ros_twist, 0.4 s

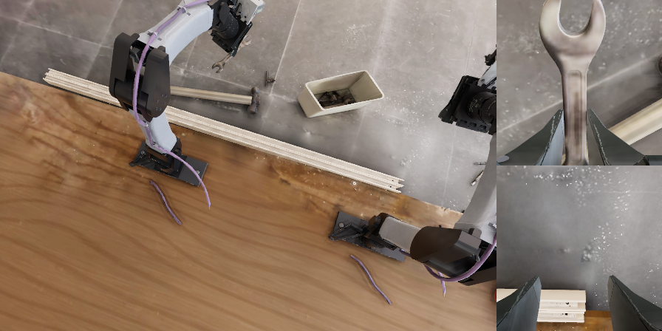R 308 -336 229, 54 3 -84, 6 -100 0, 42. L 363 244 99, 34 -21 -92, -41 -91 6, 14. Camera -110 22 920, 20 7 -98, 34 -94 0

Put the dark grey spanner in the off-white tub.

right_twist: {linear: {x: 0.000, y: 0.000, z: 0.000}, angular: {x: 0.00, y: 0.00, z: 0.00}}
right_gripper: {position: 0.042}
left_twist: {linear: {x: -0.011, y: -0.112, z: 0.038}, angular: {x: -0.03, y: -0.05, z: -0.19}}
left_gripper: {position: 0.000}
